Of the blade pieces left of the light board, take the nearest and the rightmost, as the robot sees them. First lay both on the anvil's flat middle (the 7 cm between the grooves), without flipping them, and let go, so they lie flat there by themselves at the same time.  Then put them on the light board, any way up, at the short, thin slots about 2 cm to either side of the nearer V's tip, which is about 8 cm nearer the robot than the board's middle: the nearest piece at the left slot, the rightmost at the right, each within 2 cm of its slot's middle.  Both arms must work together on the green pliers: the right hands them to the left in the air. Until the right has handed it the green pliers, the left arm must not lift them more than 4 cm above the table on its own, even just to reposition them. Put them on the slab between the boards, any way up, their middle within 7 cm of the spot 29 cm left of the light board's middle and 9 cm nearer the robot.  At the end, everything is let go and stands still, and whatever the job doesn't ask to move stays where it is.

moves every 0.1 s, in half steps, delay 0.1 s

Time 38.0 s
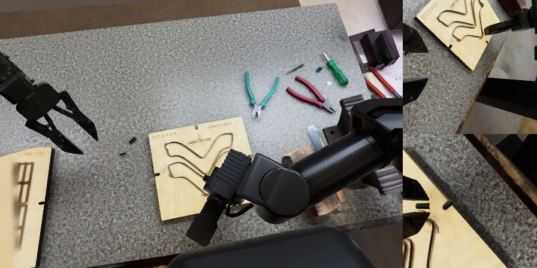C571 R514688269500600500413500549017e593610282 L434656293552571452432500427039e395590249

R498502498
hold
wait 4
R500484500
R500466500
R511444506500502500500
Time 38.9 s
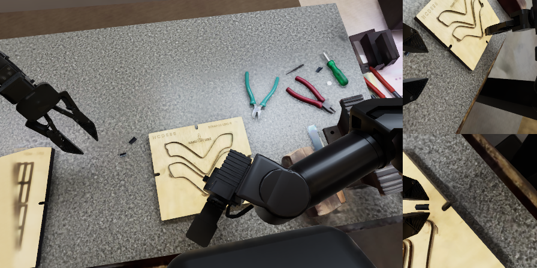C571 R514687268500600500413500549018e593610283 L434656293552571452432500427039e395590249

R523434511500506500500
R555440526502514502500
R584448536502522502500e595444473
R605456541502526500500e611442455
R606456550504526501500
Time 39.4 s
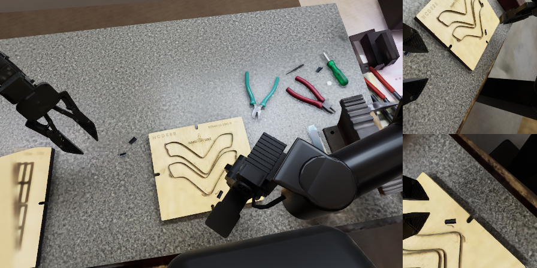C571 R528673272500600499420501559018e607600279 L434656293552571452432500427039e395590249

R609460544502528500506
R609460546502528500506
R609460546502528500506
R610460548504530501500
R612460548504530501500
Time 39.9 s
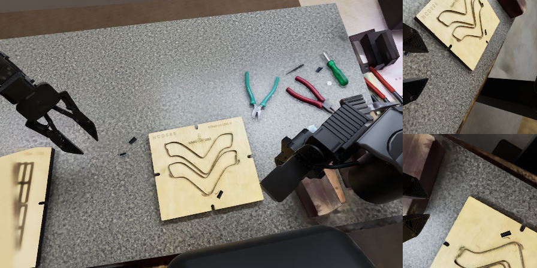C571 R555664282500600498436501577024e633589257 L434656293552571452432500427039e395590249

R613460546504528501500
R615466543504528499500
R618472537502528498500
R619482527502528500500
R624488524502528500500
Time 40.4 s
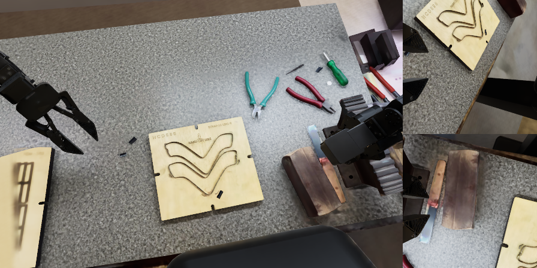C571 R584657292500600499456501590025e644581233 L434656293552571452432500427039e395590249

R613494516500526500500
R601498514502522500500
R563510509502514500500
R536520503500508500500e499486492
R512514498e500488500
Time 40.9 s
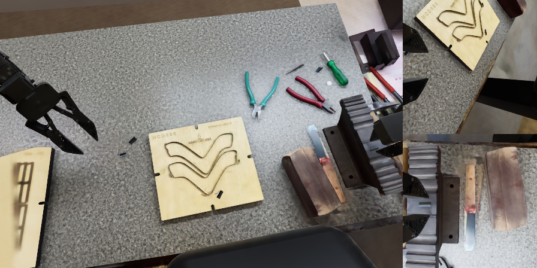C571 R607658295500600501473499596025e645578219 L434656293552571452432500427039e395590249

R507504495
hold
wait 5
R500512498
R500524498
R500528498
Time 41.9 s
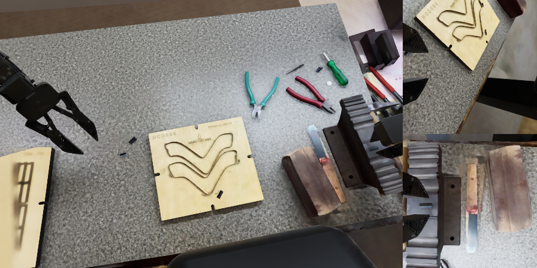C571 R608660295500600500473500596025e645576219 L434656293552571452432500427039e395590249

R500524498
R502520498
R502516500
R500512500
R500512500
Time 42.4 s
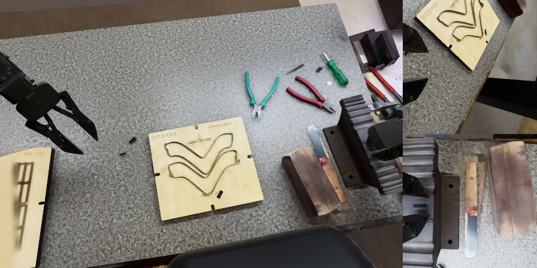C571 R608665295500600500473500596025e645577220 L434656293552571452432500427039e395590249

R502508500500502498483
R502504500500502498483
R500504498500500500487
R500504498498500500495
R500504498498500500495
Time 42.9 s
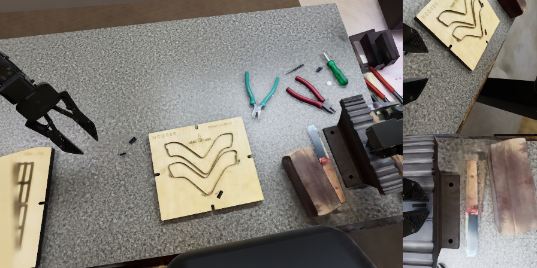C571 R608665295500600501474499596013e645577220 L434656293552571452432500427039e395590249

R500504498498500500495
R500492498
R500482498
R500464502
R499454504
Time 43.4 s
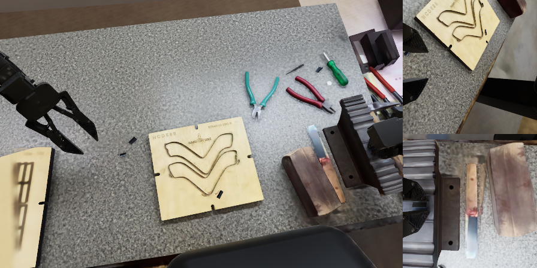C571 R609663294500600499474501596013e645577220 L434656293552571452432500427039e395590249

R499470506
R499488506
hold
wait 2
R484490500502496500490
R468482499502492500490
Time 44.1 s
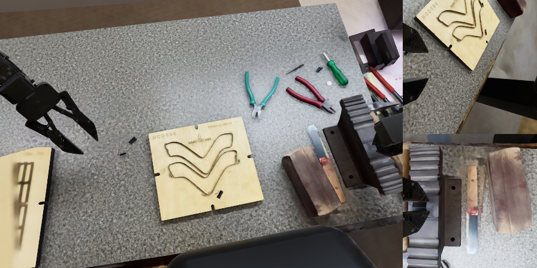C571 R608658295500600500473500596013e645577220 L434656293552571452432500427039e395590249

R430486496500484500504
R400494496500476500500
R376502488500470502490
R371506484500470502490
R370516473500472500504
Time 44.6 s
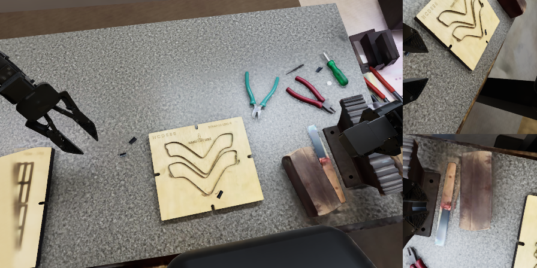C571 R586656293500600500457500590013e643580231 L434656293552571452432500427039e395590249

R372524465500474500500
R373532456498476502490
R376534452498478502490
R378536448498478502504e422572606
R376536448496476499500e404570605
